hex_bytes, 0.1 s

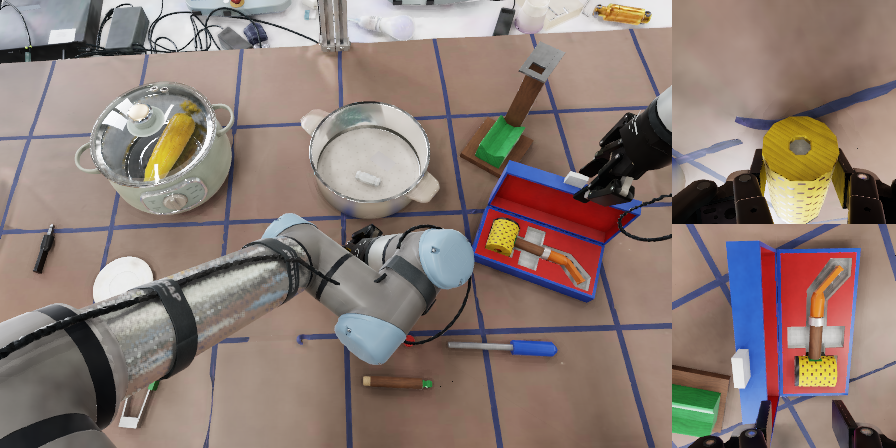R 351 586 324, -16 98 6, -39 -1 -92, 45. L -35 772 271, -50 82 28, -47 1 -88, 46. Camera 800, -4 91 41, 100 5 0

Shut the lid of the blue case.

80E7BA8A37C184C8077F5800800800800800800EFC
